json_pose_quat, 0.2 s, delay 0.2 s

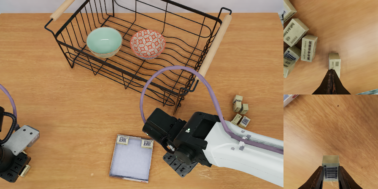R 190 -125 61, 21 -12 -97, 68 -70 23, 19. L 165 316 46, 9 1 -100, -43 -90 -5, 0. Camera 0 -9 721, 49 0 -87, 0 -100 0
{"right": {"position": [0.190, -0.125, 0.061], "rotation": [0.096, 0.918, 0.378, 0.075], "gripper": 0.019}, "left": {"position": [0.165, 0.316, 0.046], "rotation": [0.014, -0.975, 0.219, -0.046], "gripper": 0.000}}

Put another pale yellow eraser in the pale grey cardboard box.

{"right": {"position": [0.229, 0.004, 0.063], "rotation": [0.146, 0.756, 0.618, 0.158], "gripper": 0.012}, "left": {"position": [0.170, 0.312, 0.046], "rotation": [0.020, -0.972, 0.225, -0.066], "gripper": 0.040}}
